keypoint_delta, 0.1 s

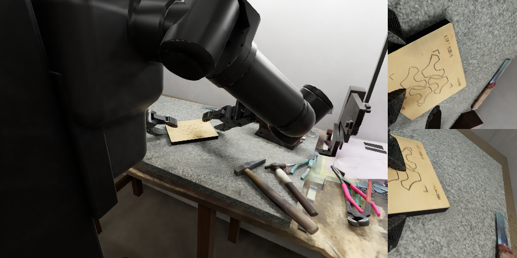R 67 501 930, -58 58 58, 78 59 20, 64. L -86 504 882, 67 57 48, 73 -61 -31, 65. Camera 537, 0 49 87, 100 -1 0

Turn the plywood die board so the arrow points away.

R487502473516499522510495507 L490499529506501476520495488
